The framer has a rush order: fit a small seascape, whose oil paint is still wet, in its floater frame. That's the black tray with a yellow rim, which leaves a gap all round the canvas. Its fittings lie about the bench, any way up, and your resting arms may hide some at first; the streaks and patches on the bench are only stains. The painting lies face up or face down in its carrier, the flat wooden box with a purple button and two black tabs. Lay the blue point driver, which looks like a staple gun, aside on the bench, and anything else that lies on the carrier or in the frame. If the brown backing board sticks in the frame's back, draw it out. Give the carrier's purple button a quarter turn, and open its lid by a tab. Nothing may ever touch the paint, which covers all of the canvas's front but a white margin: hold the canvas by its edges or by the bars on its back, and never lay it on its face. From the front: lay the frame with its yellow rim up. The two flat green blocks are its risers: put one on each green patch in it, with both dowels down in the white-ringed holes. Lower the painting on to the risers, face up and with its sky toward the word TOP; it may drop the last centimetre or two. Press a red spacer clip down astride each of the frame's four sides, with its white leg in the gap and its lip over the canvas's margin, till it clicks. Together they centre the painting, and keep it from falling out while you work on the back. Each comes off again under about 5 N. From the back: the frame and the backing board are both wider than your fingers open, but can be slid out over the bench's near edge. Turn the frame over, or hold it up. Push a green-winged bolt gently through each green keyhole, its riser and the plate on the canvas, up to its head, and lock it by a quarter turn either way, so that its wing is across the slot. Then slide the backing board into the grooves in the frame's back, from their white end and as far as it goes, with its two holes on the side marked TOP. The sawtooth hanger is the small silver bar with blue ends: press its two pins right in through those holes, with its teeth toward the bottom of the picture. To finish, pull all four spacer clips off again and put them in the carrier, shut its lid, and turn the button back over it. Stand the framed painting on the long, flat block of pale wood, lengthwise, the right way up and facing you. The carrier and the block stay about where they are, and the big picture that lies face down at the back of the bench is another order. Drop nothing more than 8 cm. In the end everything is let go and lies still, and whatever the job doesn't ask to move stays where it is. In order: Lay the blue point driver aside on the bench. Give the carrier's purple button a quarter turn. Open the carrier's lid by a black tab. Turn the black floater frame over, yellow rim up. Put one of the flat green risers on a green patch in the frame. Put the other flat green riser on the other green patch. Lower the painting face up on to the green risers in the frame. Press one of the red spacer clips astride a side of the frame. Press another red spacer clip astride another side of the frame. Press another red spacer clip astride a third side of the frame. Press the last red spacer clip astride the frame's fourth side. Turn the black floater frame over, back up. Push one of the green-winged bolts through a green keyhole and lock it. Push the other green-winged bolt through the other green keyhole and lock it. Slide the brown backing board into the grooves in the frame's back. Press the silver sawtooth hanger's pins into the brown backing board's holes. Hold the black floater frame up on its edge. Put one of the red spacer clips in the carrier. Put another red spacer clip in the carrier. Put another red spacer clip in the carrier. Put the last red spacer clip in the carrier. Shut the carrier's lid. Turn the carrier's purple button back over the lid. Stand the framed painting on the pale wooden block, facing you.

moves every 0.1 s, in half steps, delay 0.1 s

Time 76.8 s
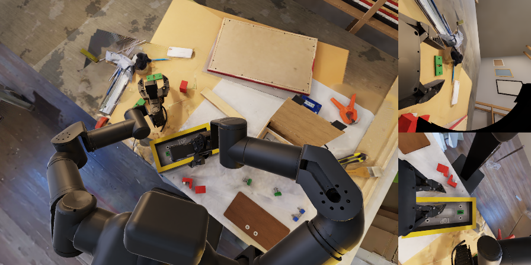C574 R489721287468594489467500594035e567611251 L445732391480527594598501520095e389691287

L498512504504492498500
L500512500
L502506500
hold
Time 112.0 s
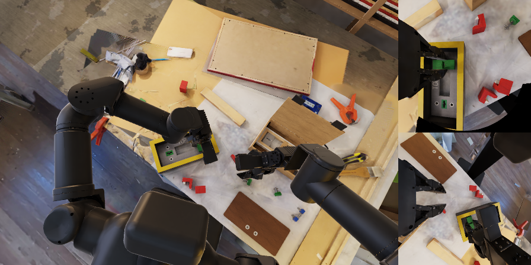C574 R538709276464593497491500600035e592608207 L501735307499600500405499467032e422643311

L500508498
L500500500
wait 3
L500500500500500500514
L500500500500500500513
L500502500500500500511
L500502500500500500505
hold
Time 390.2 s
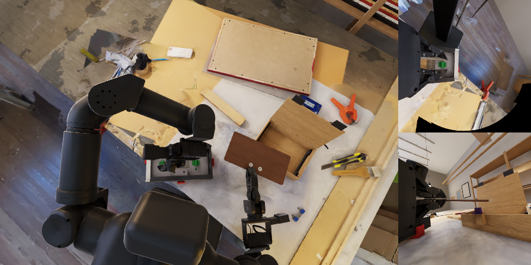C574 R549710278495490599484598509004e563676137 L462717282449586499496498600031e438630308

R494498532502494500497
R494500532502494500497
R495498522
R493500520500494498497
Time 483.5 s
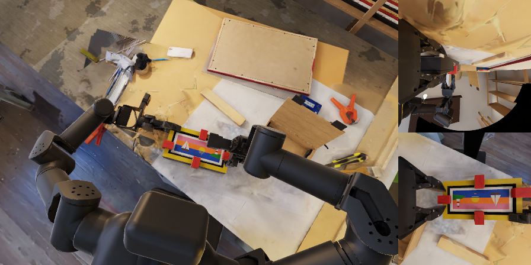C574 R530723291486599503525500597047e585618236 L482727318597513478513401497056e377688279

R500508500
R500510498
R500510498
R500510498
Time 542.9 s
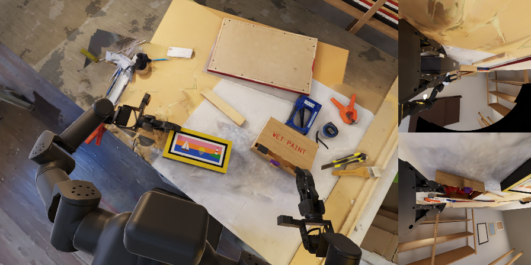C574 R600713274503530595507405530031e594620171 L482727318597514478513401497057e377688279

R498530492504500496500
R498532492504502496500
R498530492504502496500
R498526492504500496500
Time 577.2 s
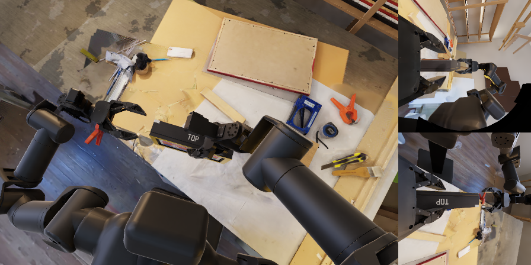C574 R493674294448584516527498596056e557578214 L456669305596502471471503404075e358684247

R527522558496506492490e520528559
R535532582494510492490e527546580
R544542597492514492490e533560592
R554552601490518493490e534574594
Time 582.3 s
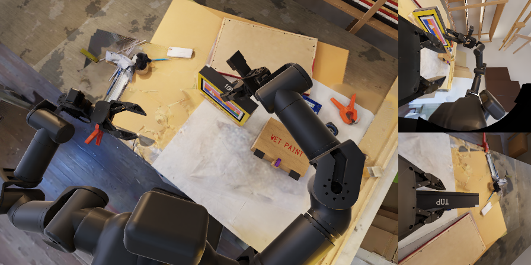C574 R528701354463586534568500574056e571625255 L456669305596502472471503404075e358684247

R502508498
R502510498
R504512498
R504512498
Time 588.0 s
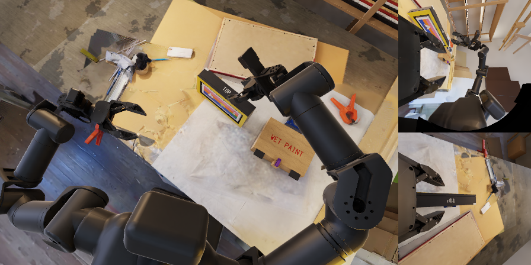C574 R534689348462586534567501574079e576619248 L456669305596502472471503404075e358684247

R500504496
R502504496
R502504496
R502504496
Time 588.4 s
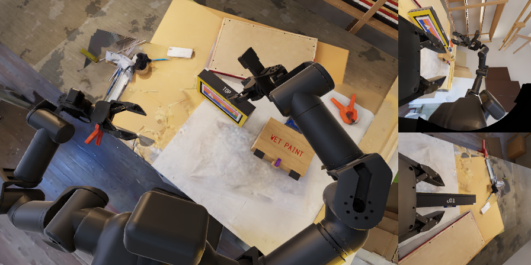C574 R534689348462586534567501574079e576619248 L456669305596502472471503404075e358684247

R502504496
R502504496
R500504498
hold
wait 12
done
